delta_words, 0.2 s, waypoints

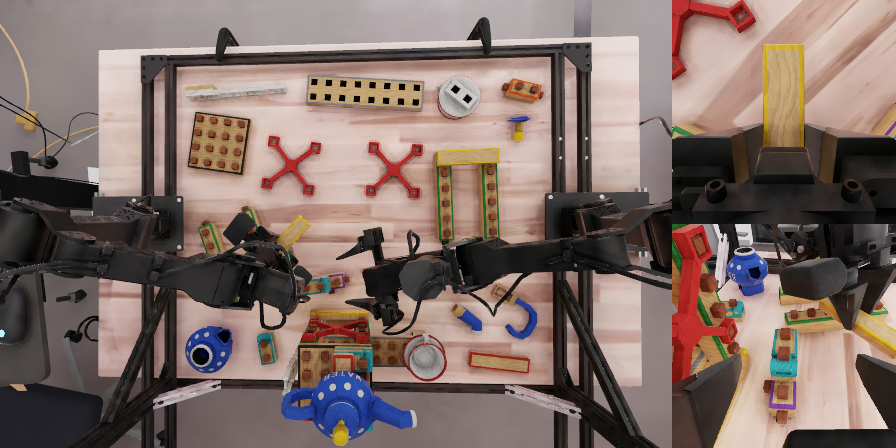R -17 722 -106, -88 43 -19, -21 1 98, 80. L -152 778 -40, 22 94 25, 73 1 -68, 31. Camera 850, -5 100 0, 100 5 0

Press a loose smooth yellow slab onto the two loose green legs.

R left 7 down 6 near 4 tipaway 0 L left 39 up 4 near 64 cw 14 close 15
